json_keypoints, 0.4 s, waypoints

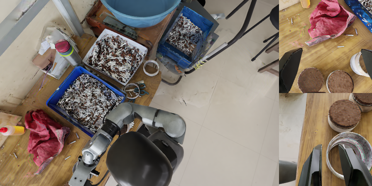R 140 225 112, -21 68 -70, 96 30 0, 21. L 214 365 205, 71 -34 -62, -39 -92 4, 82. Camera 92 -36 794, 16 -20 -97, -75 -66 1
{"right": {"points": [165.5, 143.6, 196.4, 120.7, 218.9, 112.0, 159.5, 230.9, 111.9]}, "left": {"points": [129.1, 404.8, 278.8, 194.4, 317.9, 207.0, 234.5, 411.2, 202.5]}}

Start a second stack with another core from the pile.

{"right": {"points": [183.2, -4.5, 194.7, 171.3, 89.4, 118.0, 213.1, 86.0, 118.9]}, "left": {"points": [129.1, 404.7, 278.8, 194.4, 317.7, 207.0, 234.6, 411.1, 202.5]}}
